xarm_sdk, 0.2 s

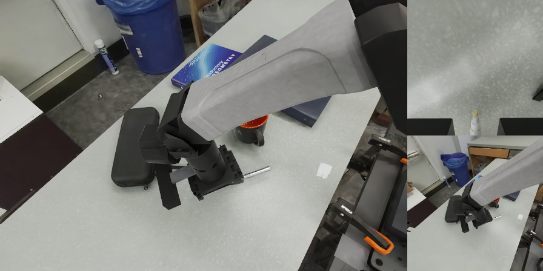R 338 130 38, -11 -9 -99, 82 -57 -4, 8. Camera 221 309 518, 43 -39 -81, -79 -60 -13
arm.set_servo_cartesian([338.0, 129.6, 37.7, -177.7, 8.2, 55.7])
arm.set_gripper_position(92)

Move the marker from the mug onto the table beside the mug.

arm.set_servo_cartesian([342.4, 131.3, 29.3, -178.9, 8.9, 54.8])
arm.set_gripper_position(0)
